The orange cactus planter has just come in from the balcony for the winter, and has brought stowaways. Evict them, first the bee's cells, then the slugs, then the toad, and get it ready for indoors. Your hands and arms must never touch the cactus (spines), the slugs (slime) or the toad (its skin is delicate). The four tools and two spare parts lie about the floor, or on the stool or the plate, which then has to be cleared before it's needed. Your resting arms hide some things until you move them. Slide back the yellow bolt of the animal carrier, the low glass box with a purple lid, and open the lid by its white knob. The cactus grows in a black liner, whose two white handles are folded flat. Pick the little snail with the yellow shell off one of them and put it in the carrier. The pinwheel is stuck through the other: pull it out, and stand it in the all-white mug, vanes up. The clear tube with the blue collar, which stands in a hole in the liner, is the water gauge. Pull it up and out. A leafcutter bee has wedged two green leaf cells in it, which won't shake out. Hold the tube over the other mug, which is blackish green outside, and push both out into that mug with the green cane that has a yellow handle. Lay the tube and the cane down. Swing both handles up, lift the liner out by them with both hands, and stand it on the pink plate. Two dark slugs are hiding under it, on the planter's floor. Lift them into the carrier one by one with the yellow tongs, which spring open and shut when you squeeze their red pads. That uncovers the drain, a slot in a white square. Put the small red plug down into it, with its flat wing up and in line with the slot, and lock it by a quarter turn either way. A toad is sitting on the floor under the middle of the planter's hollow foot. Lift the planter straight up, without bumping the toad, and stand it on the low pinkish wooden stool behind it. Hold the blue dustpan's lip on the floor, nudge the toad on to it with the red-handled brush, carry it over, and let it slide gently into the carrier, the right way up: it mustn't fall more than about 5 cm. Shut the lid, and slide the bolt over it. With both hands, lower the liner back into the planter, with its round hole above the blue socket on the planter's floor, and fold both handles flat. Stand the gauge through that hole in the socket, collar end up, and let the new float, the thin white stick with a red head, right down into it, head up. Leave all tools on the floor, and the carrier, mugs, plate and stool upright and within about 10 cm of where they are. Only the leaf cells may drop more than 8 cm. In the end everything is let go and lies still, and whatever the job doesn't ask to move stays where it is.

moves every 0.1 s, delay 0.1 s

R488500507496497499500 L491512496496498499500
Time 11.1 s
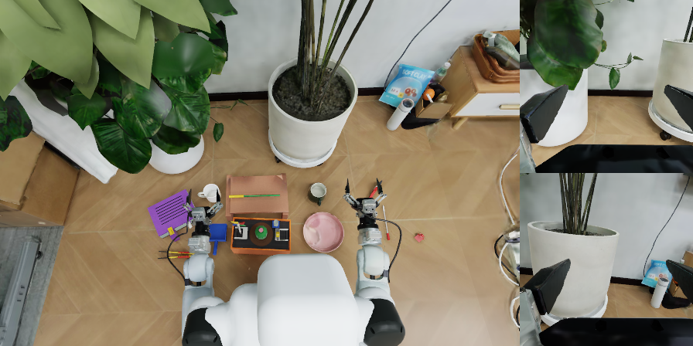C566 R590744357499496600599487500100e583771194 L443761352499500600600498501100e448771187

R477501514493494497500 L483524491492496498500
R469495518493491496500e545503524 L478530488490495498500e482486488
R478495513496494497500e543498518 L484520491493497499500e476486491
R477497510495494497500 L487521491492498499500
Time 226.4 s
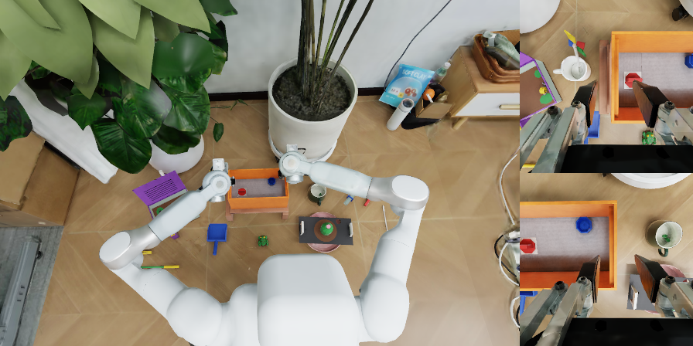C566 R528799379498597524600502500041e609708317 L459798371499591542600500501041e392725279

R534519498501506500505 L472512481500496500507
R521512499501504500500 L485509486
R520512498500504500500 L492511480500499499500e490489487
R524513499501505500500 L495513472500498499500e489489483
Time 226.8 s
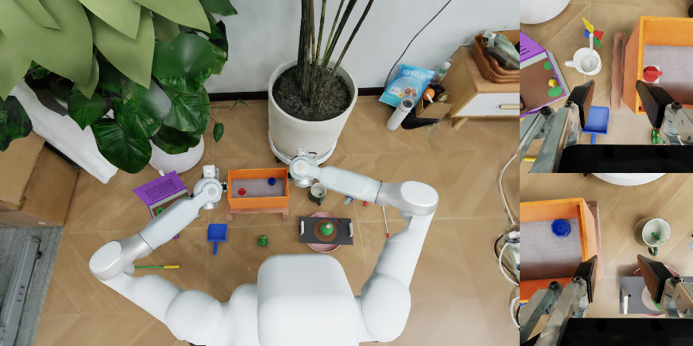C566 R539804379500597525600502493046e615710313 L451802365498590543600500506047e388723271

R532517499501506500500 L490516465499497501500
R521513498500504500500 L497511475
R522513498500504500500 L496513474500499500500
R526514500501505500500 L494515471501498500500
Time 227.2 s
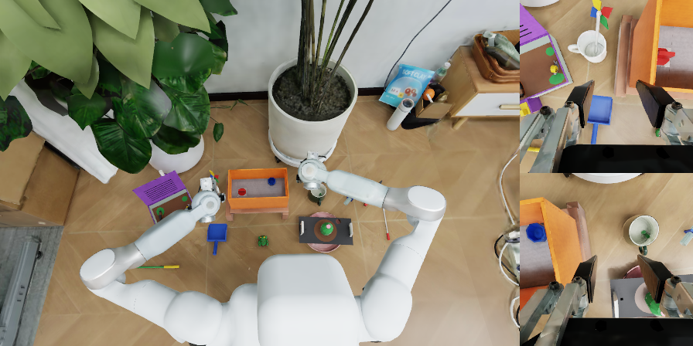C566 R549810379502597526599502487046e620711309 L447806355495590543600501510047e384720265

R533517499501506499500 L493520464500498500500
R522512499501504500500 L498515474
R522512499501504500500e511509488 L497516475500501500500
R526514499501505500500 L496519473502501501500
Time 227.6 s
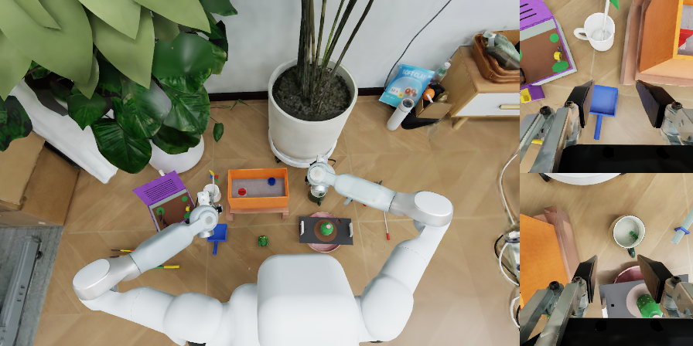C566 R561815379504596527598501481046e625713305 L444812345494589544599501512047e382719257

R531518498501506500500 L495525465
R522512501501505500500 L500518473
R523513500500505500500 L499519477500502500500
R526514501501505500500 L498522477502503500500
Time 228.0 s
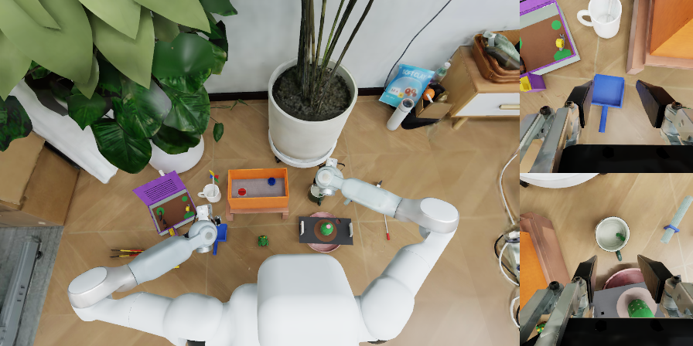C566 R570821378506596527597501474046e629716300 L441819336493588547599503511047e380718252

R535517500501506499500 L497529467500503500500
R525513499501505500500e508508488 L499521476
R524512500501505500500e508509488 L500522477499502499500
R527514501501506500500 L499524477501503499500
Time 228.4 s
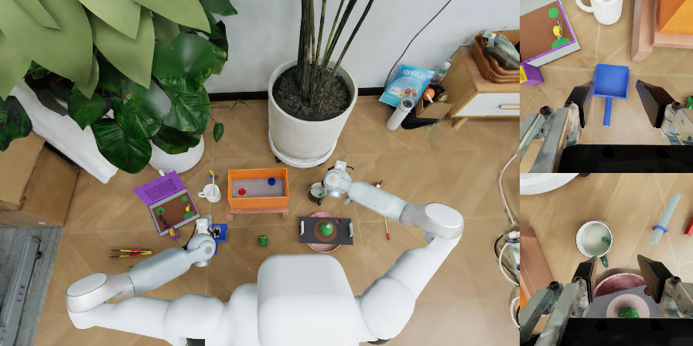C566 R581826378508596528595501468046e633717296 L441828327495587548600502507047e379717248

R533517501501506500500 L496531470500503499500
R524512501501504500500 L497523477
R525512500501505499500 L496523478499501500500
R527514501501506500500 L497525478500502500500
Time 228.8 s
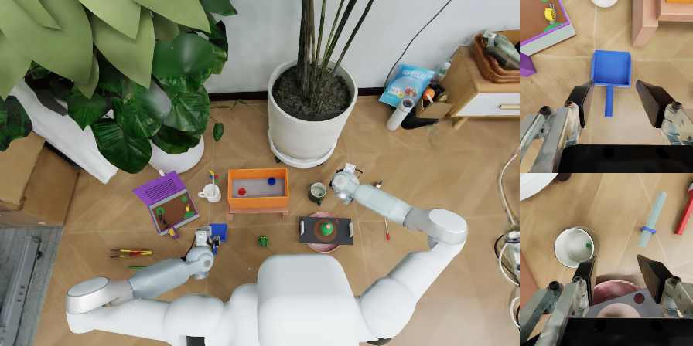C566 R592831378511595529592501462046e635719293 L439837319497587549600502504047e379718245

R535517499501506499500 L497531471499503499500
R526512500501505499500 L499522478e501506493
R524513500501505500500e504509491 L498522479499502500500e501508493
R527514501501505500500e504510490 L499524479501503499500
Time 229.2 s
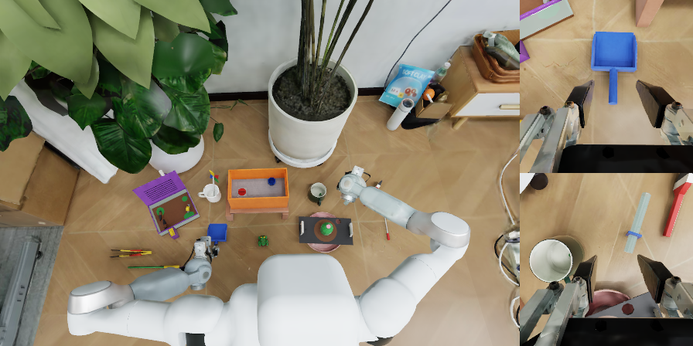C566 R602837378513595529590502456046e637721290 L438846310499587549600501500047e379720244

R535518499501506499500 L498530473500503499500
R525512501501505500500 L497523478
R525512501501505500500 L500511489
R529514501502506500500 L502503498
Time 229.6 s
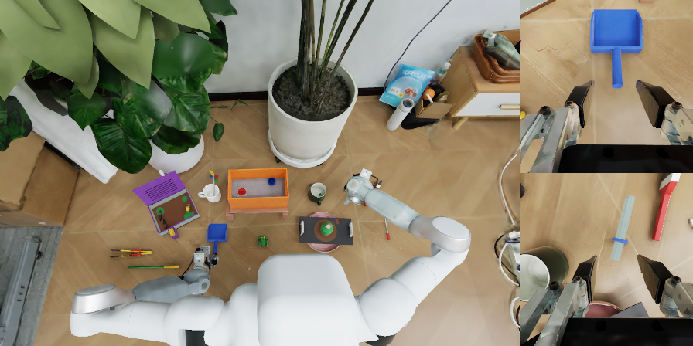C566 R613843377515594529586502450046e638723287 L436854302500587549600501498047e380722243

R536517499501507499500 L503501499
R526511499501504499500 L503501499
R525511501501504499500 L503501499
R529515501501505500500 L503501499
